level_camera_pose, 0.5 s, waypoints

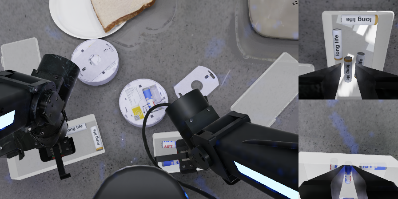R 93 702 106, -1 100 9, -99 0 -13, 13. L -178 690 138, -9 100 -3, 31 0 -95, 22. Camera 719, 0 95 30, 100 0 0
R523675277499600509401500487013 L456673284491600497531500405022

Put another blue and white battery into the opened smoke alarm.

R523663276499600508401500486000 L455661284491600497524499403021
